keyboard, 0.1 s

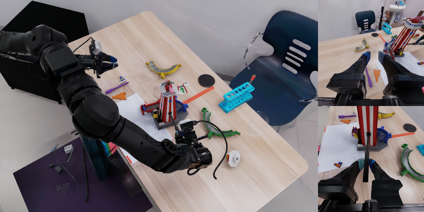R 89 1012 576, -31 53 79, 93 1 36, 11. L -168 891 839, 94 27 23, 24 0 -97, 20. Camera 1094, 1 82 57, 100 -1 0

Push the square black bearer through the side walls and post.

R> w1 x11
